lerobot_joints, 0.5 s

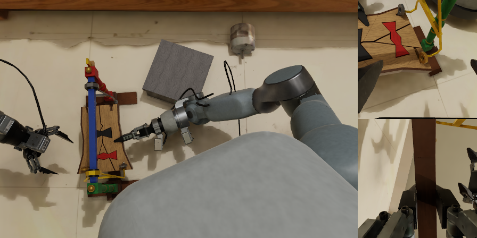R joints -27 67 -72 55 -71 4 54, 318 136 170, 8 100 -4, -27 6 96, 20. L joints -22 -35 96 -74 -35 -36 77, 309 286 265, -53 -41 -74, -73 67 15, 99. Camera 93 13 1203, 20 -9 -98, -41 -91 0
{"right_j1.pos": -27.3, "right_j2.pos": 67.4, "right_j3.pos": -72.4, "right_j4.pos": 55.0, "right_j5.pos": -70.6, "right_j6.pos": 3.5, "right_j7.pos": 54.2, "right_grip.pos": 20, "left_j1.pos": -21.7, "left_j2.pos": -35.1, "left_j3.pos": 95.7, "left_j4.pos": -74.1, "left_j5.pos": -35.3, "left_j6.pos": -36.5, "left_j7.pos": 76.9, "left_grip.pos": 98}

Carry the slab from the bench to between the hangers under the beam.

{"right_j1.pos": -27.7, "right_j2.pos": 67.7, "right_j3.pos": -72.8, "right_j4.pos": 54.9, "right_j5.pos": -70.7, "right_j6.pos": 2.9, "right_j7.pos": 54.1, "right_grip.pos": 0, "left_j1.pos": -21.7, "left_j2.pos": -35.1, "left_j3.pos": 95.7, "left_j4.pos": -74.1, "left_j5.pos": -35.3, "left_j6.pos": -36.5, "left_j7.pos": 76.9, "left_grip.pos": 99}
